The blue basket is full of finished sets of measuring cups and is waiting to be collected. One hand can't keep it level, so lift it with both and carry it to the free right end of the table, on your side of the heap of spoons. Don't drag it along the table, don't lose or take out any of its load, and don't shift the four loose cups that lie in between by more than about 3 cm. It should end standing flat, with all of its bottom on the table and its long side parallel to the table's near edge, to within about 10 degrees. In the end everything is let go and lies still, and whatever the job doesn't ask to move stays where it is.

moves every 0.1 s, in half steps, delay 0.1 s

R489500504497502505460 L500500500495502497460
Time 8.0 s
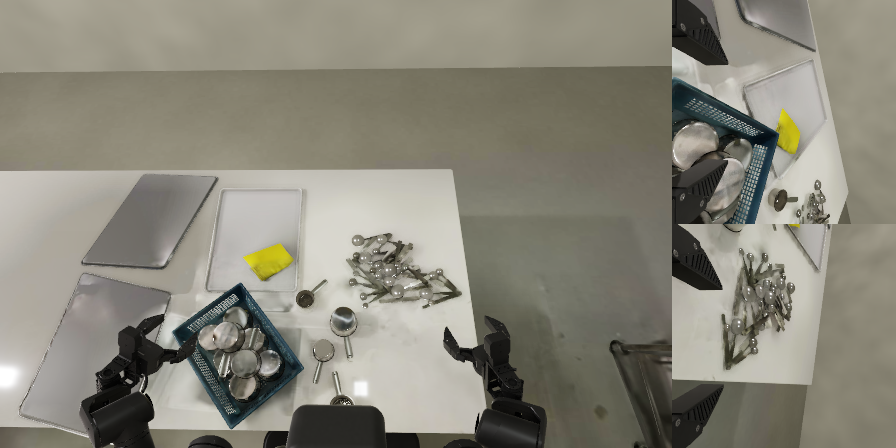C561 R582783330479556580596498527108e575773205 L387786329533558574591503458108e402772211

R478500509493504511460 L498500501492502494460
R451496518487506519460 L497496503484506490460
R434492523485510524461 L497496505477508486461
R450484522494504514477 L496494506487506492477
R450488514500504515487 L497498505487506492487
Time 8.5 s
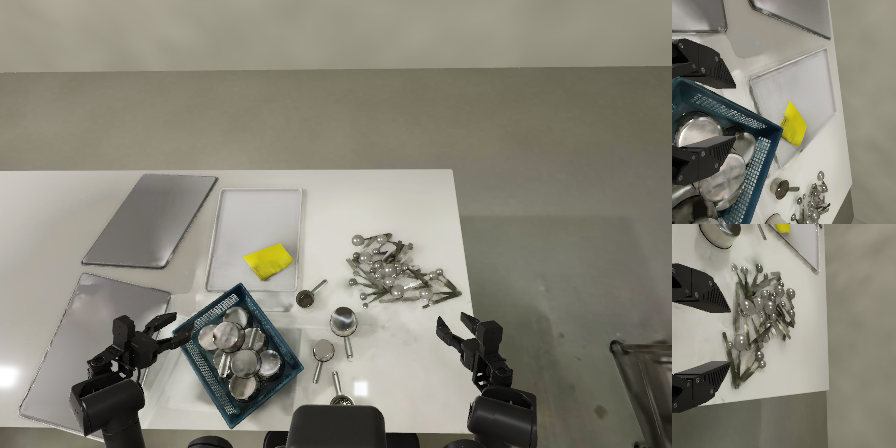C561 R573784332476561575597513520058e574777217 L387786329540564565589491454056e394768217

R468496504490506509495e582476520 L499502503490504495500
R453496503481508512500e604474551 L496496506488506495500
R473490500478510511500e612472554 L498500501485506492500
R449480491474514517500e602470556 L496496506486508494500
R430472485471518522500e608462547 L497500505481510493500
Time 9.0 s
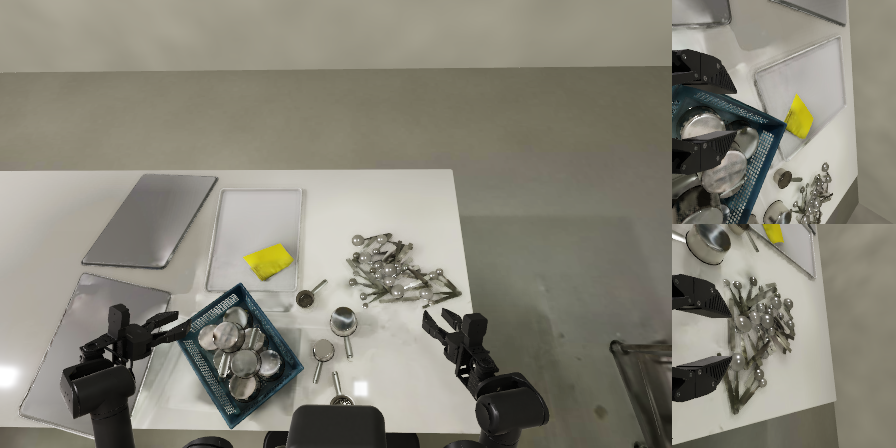C561 R563787336473562573596520518050e577777222 L386786330548569555585480451048e385762223

R423476476466520526500e599460542 L495498504481508493500
R413488463458520526500e581466543 L495498504484508495500
R410504455454520525500e561474546 L495500504484510497500
R405516453452518522500e538482547 L494500506482512497500
R406520457459512515500e518490543 L496502506482512497500
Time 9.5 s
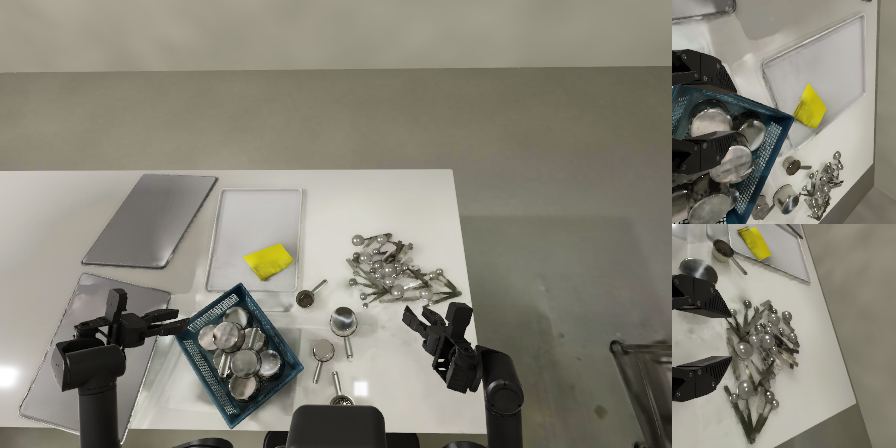C561 R547782334473570566593536501050e589773229 L385785331555574539579468448048e376753231

R412512469476504510500 L495502504485510499500
R424502478484506509500 L495502504485510499500
R421498477484506509500e490504533 L495500504485512500500e472440532
R422498474484506509500e510490539 L493500504486512502500e474438531
R428502473483506507500 L489504504486510502500
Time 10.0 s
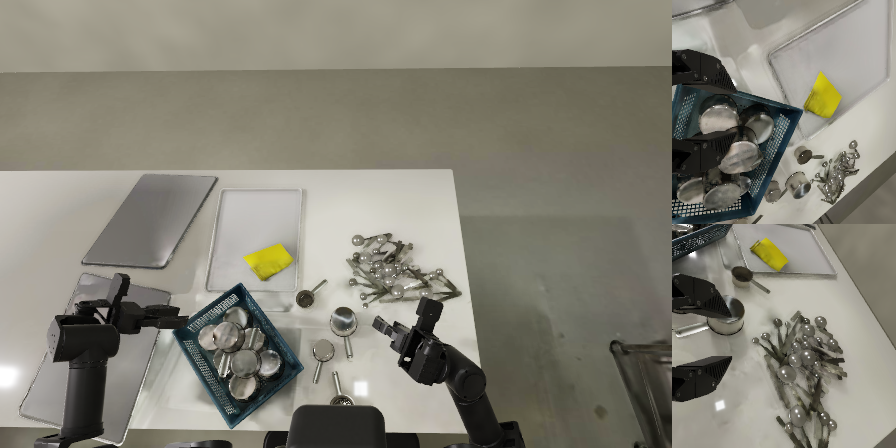C561 R527784326470580552588543483050e589773239 L385785332560577522573460445048e370740240

R428502471483506507500 L495506504488512502500
R429502470483506505500e555446585 L495504504489512504500
R431504469484506503500e549438600 L495502504489512504500e495464537
R433504469485506505500 L494504506489512504500e500470538
R433504467485504505500 L491504505489510506500
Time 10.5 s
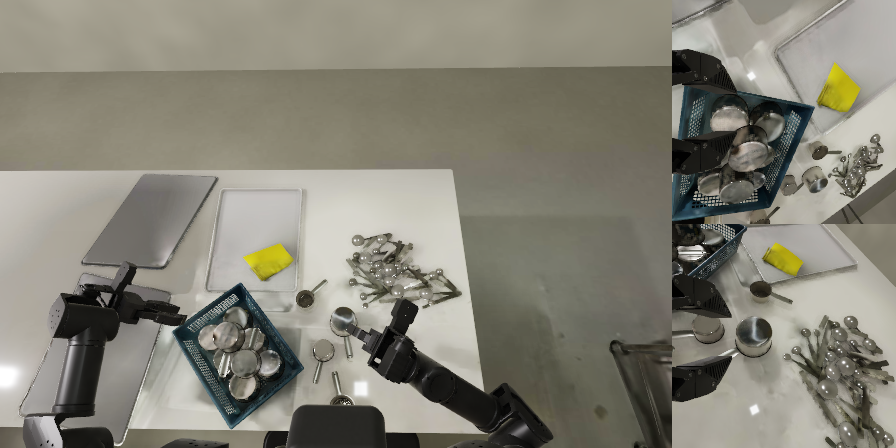C561 R509785319468586540583546467050e597763257 L383786332559580507568455442048e368731249

R435506468485506505500e489448598 L495504504491510505500
R437506468485506505500 L497504505491512505500
R435506466485506507500 L498506507491512505500
R435506466485508507500e450468575 L500504506493512504500e508488531
R437510466485508507500e445472566 L497506505494512506500e505482528
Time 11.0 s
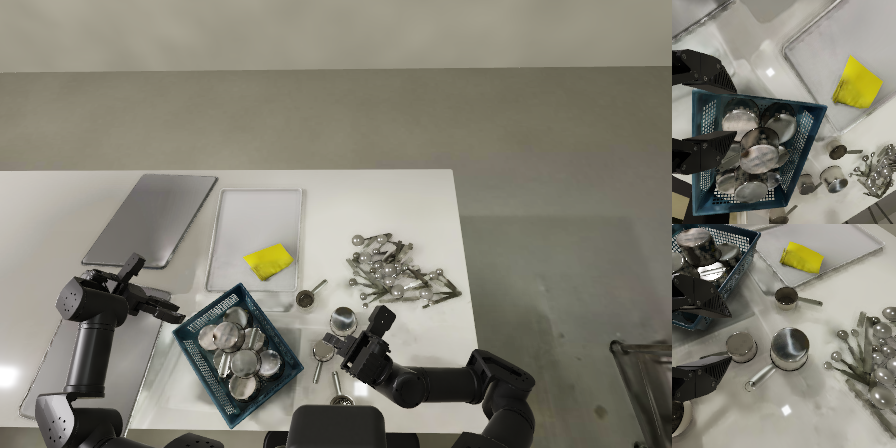C561 R492787310465589529576545453050e591755277 L382788333555583494563453439048e370731258

R435510466485508507500 L490508503493512511500
R436512464485508507500 L497510503494512508500
R438512463486510509500 L499510504494512508500
R445514467488510508500 L496510501494510508500
R455514470490508507500 L499508503496508508500
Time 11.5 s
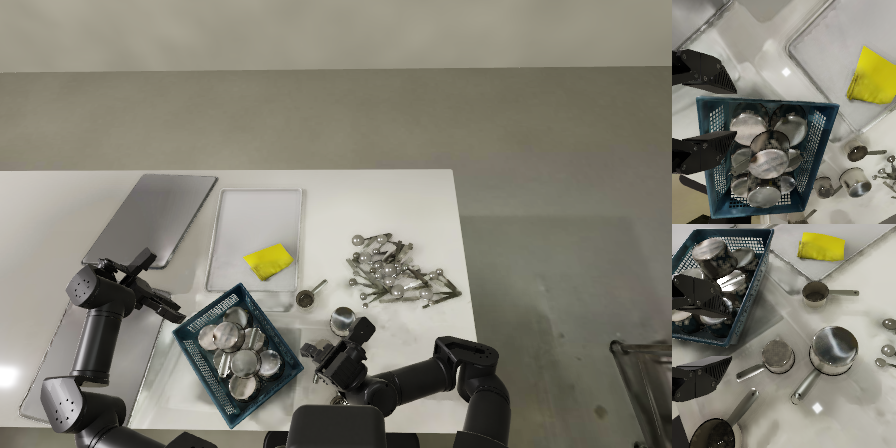C561 R477790302460589521567544441050e576753287 L381791334548586483560454435048e372728265

R463512476492506507500 L498508501497508505500
R476508483493504504500e477484520 L500504500499506503500
R481506485495504504500e481474527 L500504500499504503500
R483502493499502503500 L501504502499504504500
R484506488497502503500 L501504502e500482506
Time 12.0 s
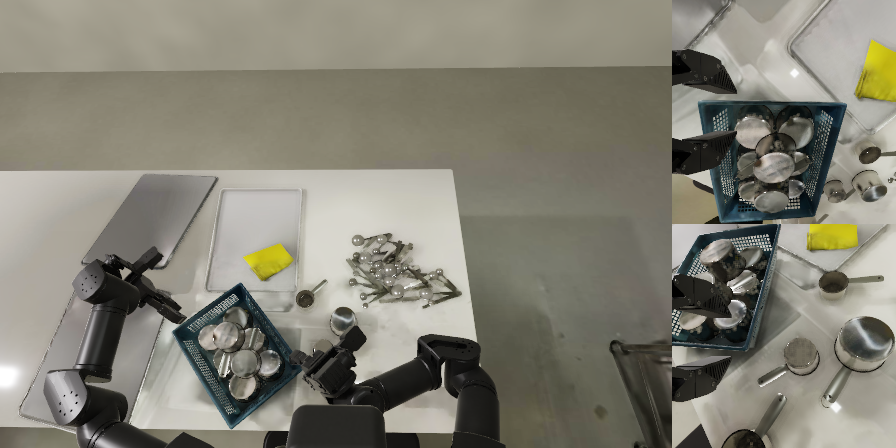C561 R469792297457589517562543434050e569752290 L381792334543588479559455433048e373727267

R487506492 L500502500499502503500e498480507
R489504491496502501500e485480519 L491502499
R489504493e486474523 L496502501499502503500
R491498499501502502500 L498504501
R490502495 L502502499499504503500
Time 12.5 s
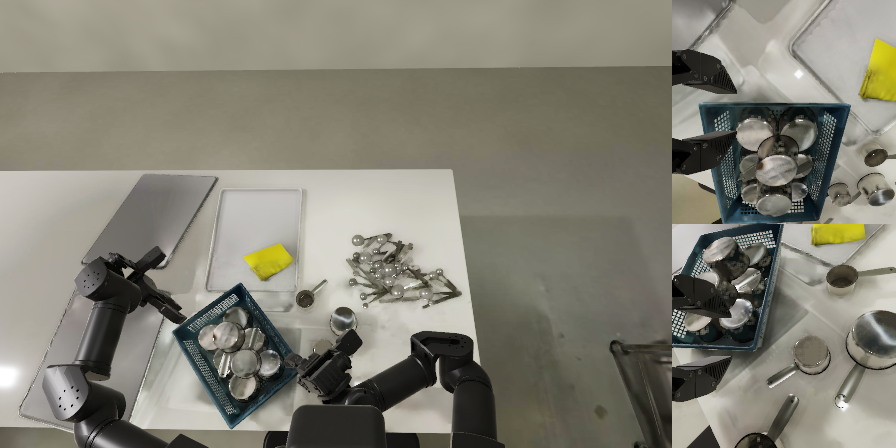C561 R466793295456588516560542432050e565750292 L380793334541588478559456432048e373725268

R491504492499502503500 L500502500e499484504
R494502496e493488511 Le497482505
Re495486512 L494498500
R498496501
hold
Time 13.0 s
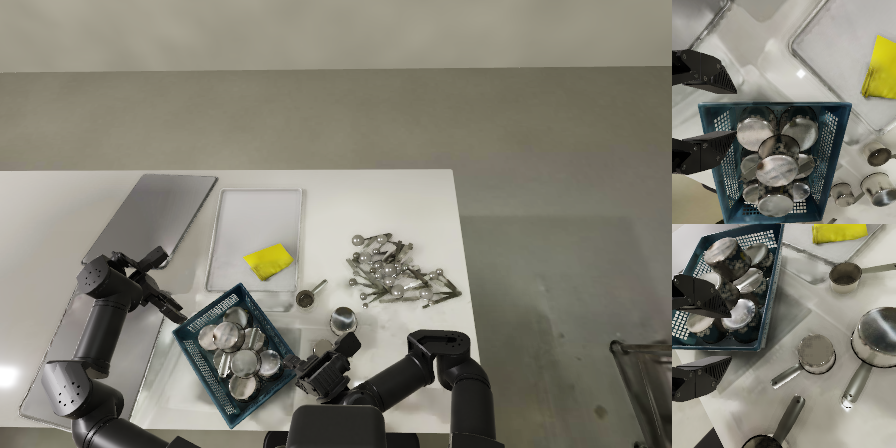C561 R465794294455588516558542431050e564749294 L381794334540589476558456431048e373723269

hold
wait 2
R496514501503502497500 L501514496
R492530501504502494500 L504528492
R491542499506502492500 L508542487
R492544501506504492500 L510542486
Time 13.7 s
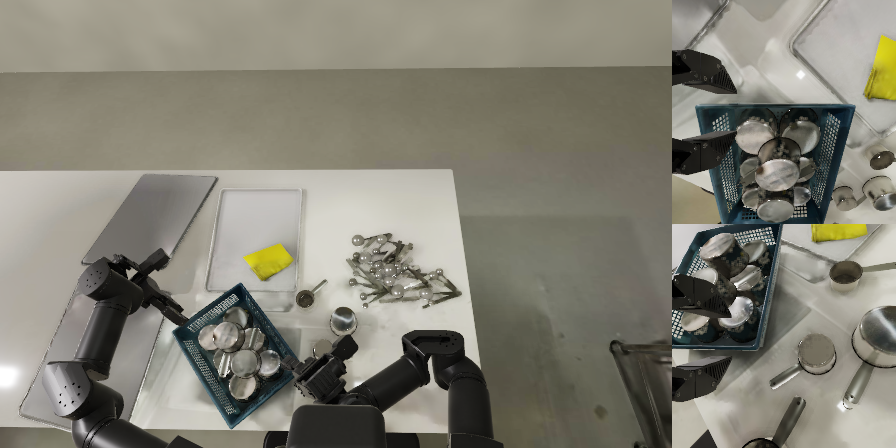C561 R463797294457589518559542431050e561749294 L381797333540589477558456431048e373724268

R491540499504502494500 L508536487
R496522499 L504520492
R497518497 L503518495
R493520498501500497500 L505520496500498500500
R495522497 L504520494e498494501
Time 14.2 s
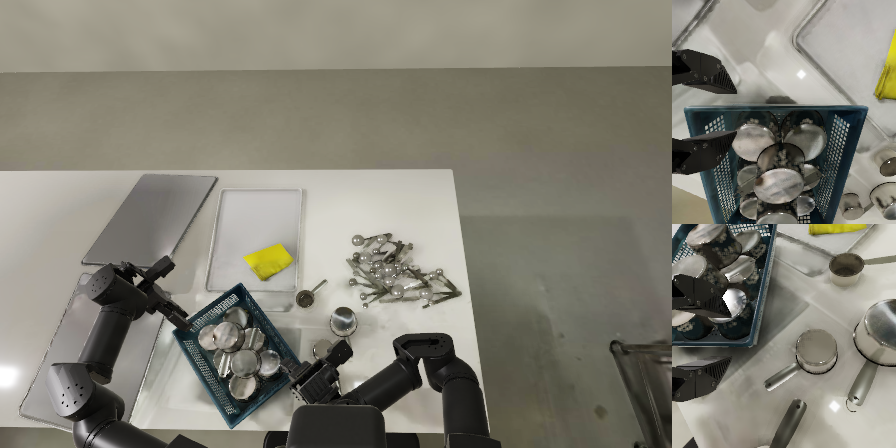C561 R462804294460589522559543431050e557751293 L382804331540589477558456431048e373725267

R496516499 L504514494e498492501
R497514499 L499510496
R497512499 L501510497
R497512497499502498500 L503512497
R497512499 L503514495
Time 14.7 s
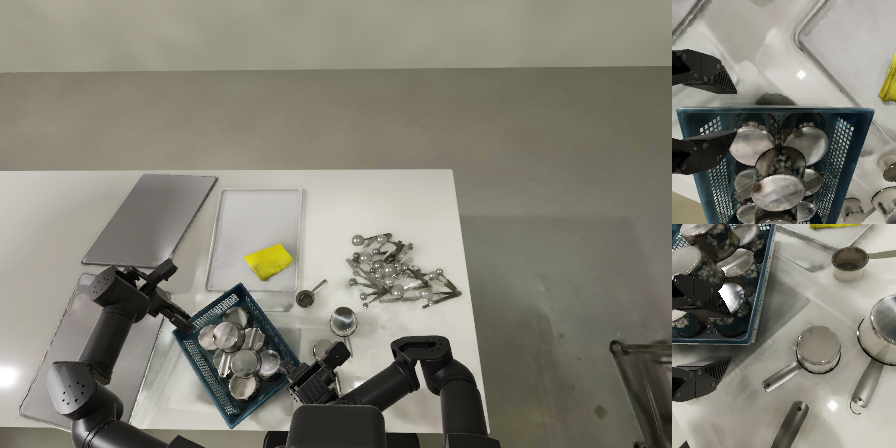C561 R461808295461589522559543431050e556753291 L383807331540589477559456432048e373725267

R499512498e498516488 L503512497
R499508498e503514489 L501508497
R501506497 L502504499
hold
hold
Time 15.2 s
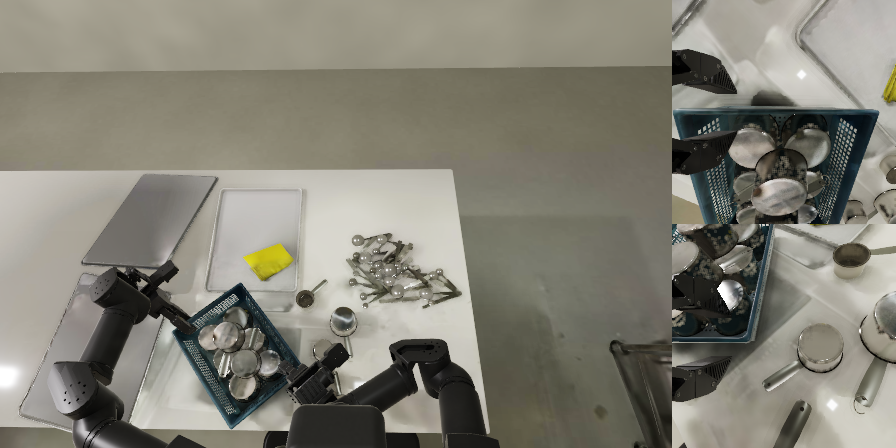C561 R460809294462590522559542431050e555755290 L383809330540589477559456432048e373726267

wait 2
R500500500500500500460 L501502497500500500460
R500500500502500499460 L501500497500500500460
R500500500500500500461 L500500500500500500461
R502502499500500500479 L500500500500500500480
R499498504502500499492 L504496499499500498492
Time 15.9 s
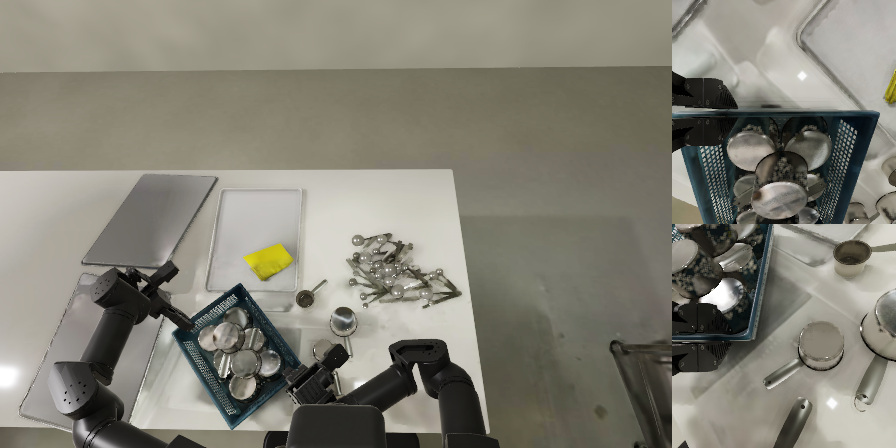C561 R461810294463590522559541431008e555755290 L383810330539589478559457432008e373726267

R497496505503500501495 L504498499499500498492
R497496505503500501495 L506498498499500498492
R497496505503500501495 L506498498
R500482506 L506482498
R500468506 L506468498
R504442513503496503495 L509444501499496498492
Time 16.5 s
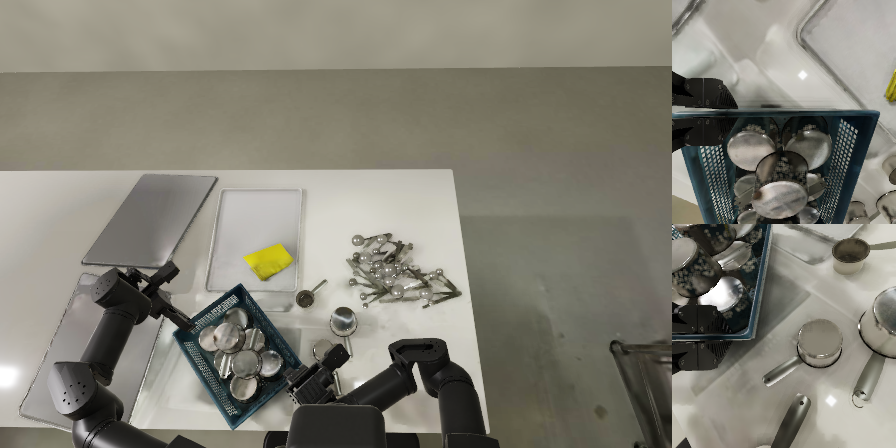C561 R461809293464591521560540431006e555753291 L383809330539589477559457432008e372725267

R509428520503494503495 L511428503501494497492
R519426527503492503495 L518426505504492499492
R527430531504490505495 L525432505504492499492
R526444529504492505495 L527446504501492497492
R523454526503494503495e543464516 L522456503501492497492
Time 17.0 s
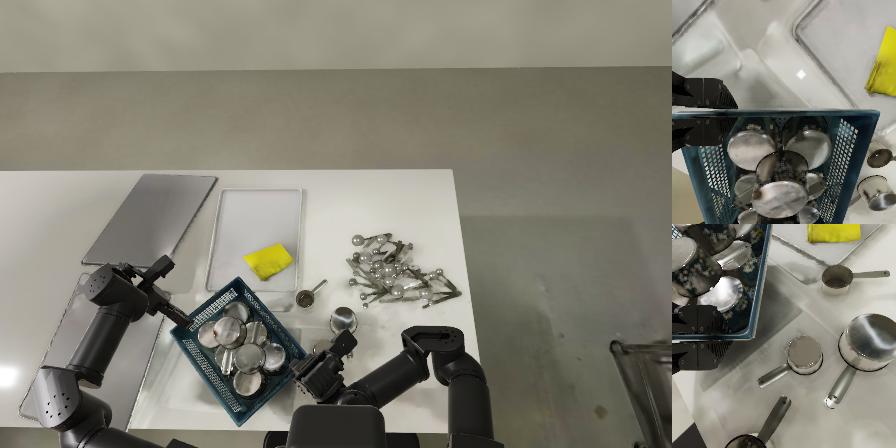C561 R467795297462591519564540434006e561746296 L387795329540589479563456436008e370720263

R510470518503496503495e521472514 L513472502
R500480513505498503495 L506482504
R494488508 L501488504
R494488506 L501490504
R494488506 L501490504
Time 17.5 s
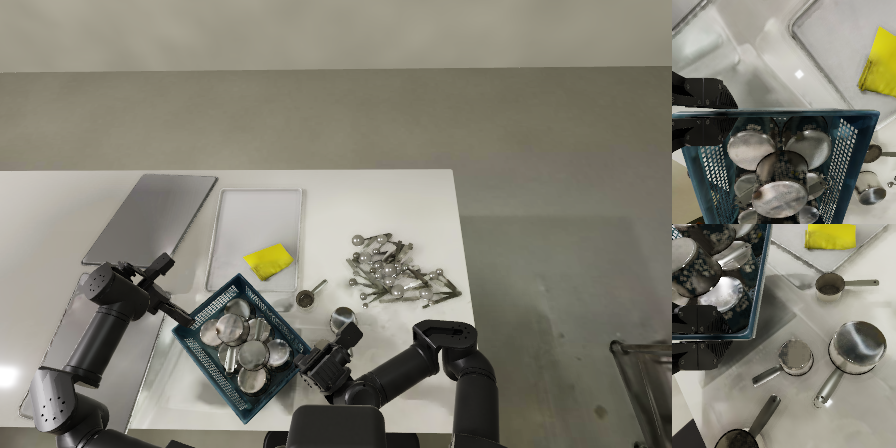C561 R470792299462591518565540436006e566742298 L389792329541589480564456437008e369719262

R494488506 L501490504
R494490506 L501490504
R494490506 L501490504
R494490506 L501492504
R494490506 L501494502
R494490506 L503496501
R495490504 L503496501
R495492504
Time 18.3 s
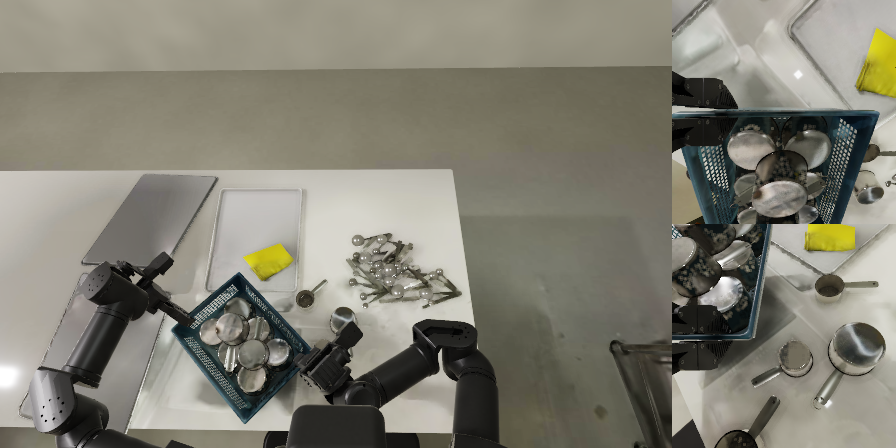C561 R470792299462591518565540436006e567742297 L389791329541589480565456437008e369719262

R495494504
R496494501
R514490504501496504495 L518496490500498500492
R533486506501492504495 L532492483500494500492
R552486506501490502495 L551492477500492500492
R563486505501490502495e591472481 L561492474500490500492
R569486505501490502495e597468475 L566490470499492498492
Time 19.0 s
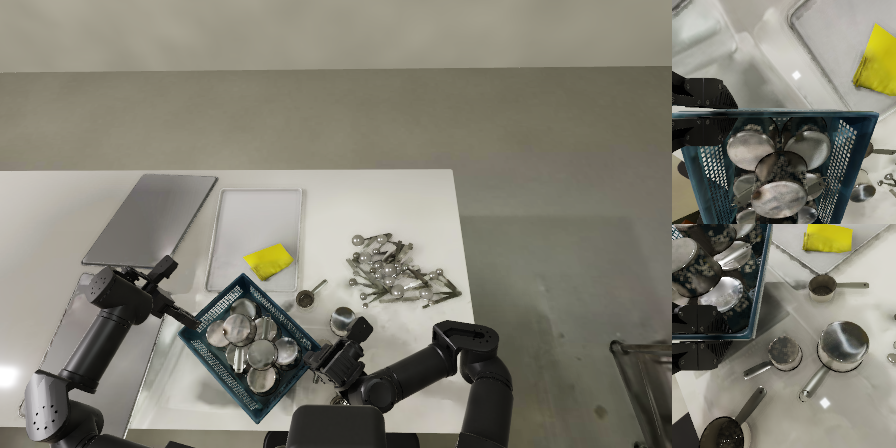C561 R478790301460590516569541440006e579741294 L396790326542589483569457442008e368718259

R570484509503488501495 L569490472501492497492
R570486509503488501495 L567492472501492497492
R568488508501490502495 L567492472499492498492
R568490508501490502495 L569492474500492500492
R568490508503490503495 L570492475500492500492
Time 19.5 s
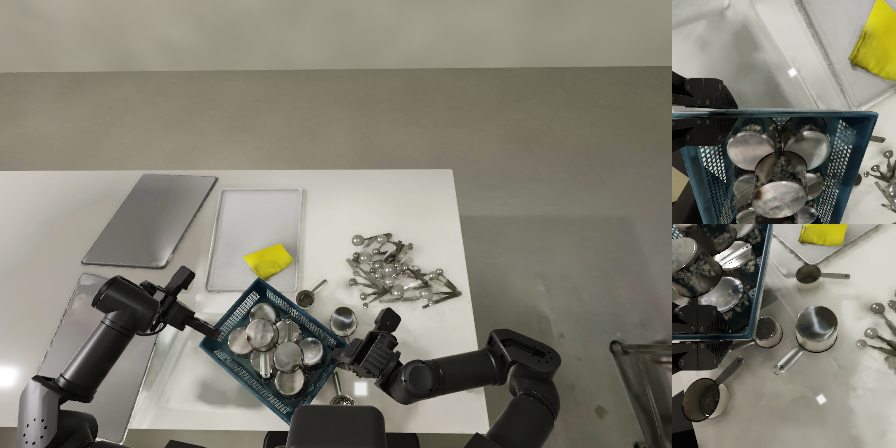C561 R497788302459590511575541447006e603733284 L412788319544589488574457449008e366717255

R569490507503490503495 L570492477499492498492
R568490510503490501495 L570494477499492498492
R569490512501490502495e553468430 L570496477501492497492
R569490512501492502495e545470431 L572496477501490496492
R568494510501492502495 L572498477499490496492
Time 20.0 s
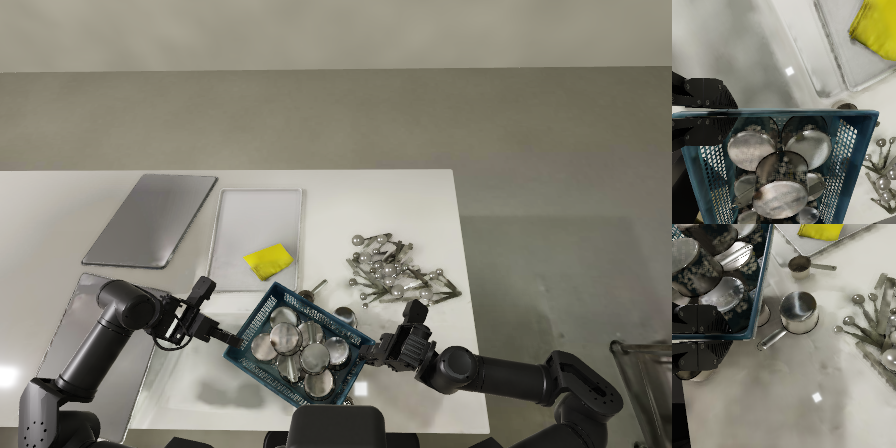C561 R515787304457590508579542455007e620723267 L429786313544590492579458455007e366718255

R568496508500490500495 L574500474497490497492
R568496510500490500495 L574498474499490498492
R568496510501492502495 L574496474499490498492
R568496508499492503495 L574496474499490498492
R568496508498492501495 L574498474499490496492
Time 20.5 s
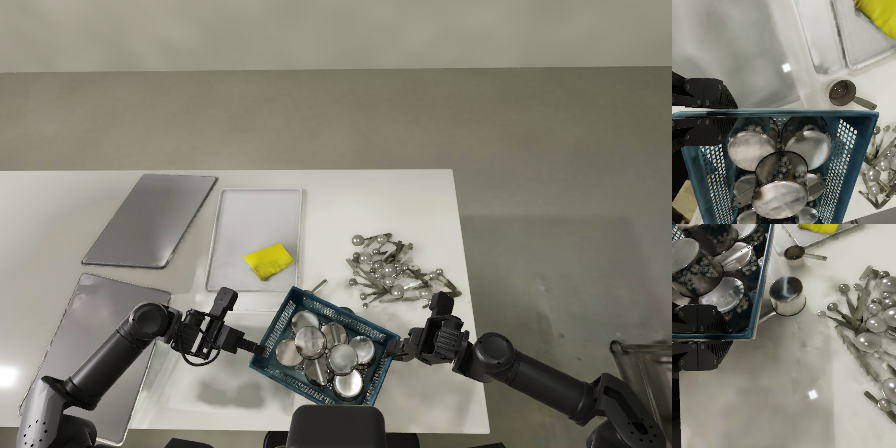C561 R533786306456590505583542463007e627714253 L447786307544590497583458463008e366718253

R566496508498492501495 L574498474499490496492
R566496508498492501495 L576498474497490499492
R566498508498492501495 L576498474497490499492
R564498509499492503495 L574500474499490498492
R562496510499490503495 L574500474499490498492
